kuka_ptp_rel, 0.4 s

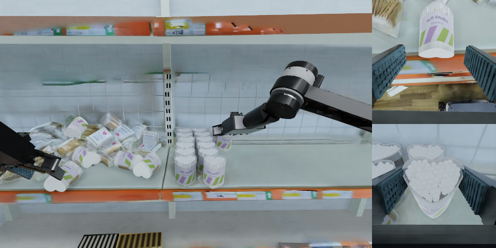R joints 26 63 -79 64 65 53, 732 -154 81, 87 10 -48, 11 -99 0, 58. L joints -51 21 -108 80 -100 143, 482 352 63, 59 -3 -81, -5 -100 0, 70. Torso joints 54. Base. Camera 93 0 318, 95 -1 -30, -1 -100 0

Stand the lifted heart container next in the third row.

R: PTP_REL {A1 -0.11, A2 9.19, A3 14.85, A4 8.27, A5 2.52, A6 -7.96}
R: GRIP(53.5)
L: GRIP(72.3)
SET_base({forward 0.0, left 0.0, turn_left 0.03})
